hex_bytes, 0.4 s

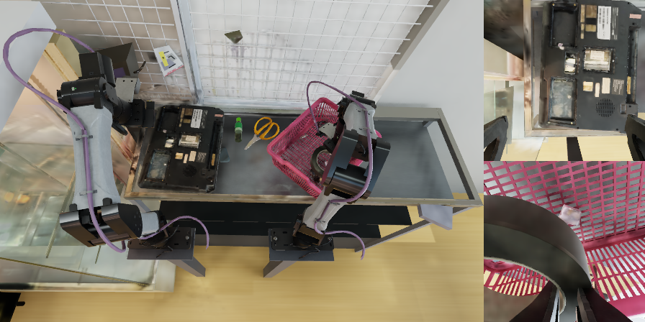R 347 788 443, 15 99 -7, 83 -9 54, 11. L -286 595 449, 2 89 46, 100 -1 -2, 90. Camera 896, 2 88 47, 100 -2 0

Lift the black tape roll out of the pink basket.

8687B74376E88CC75DFFF800800800800800800000
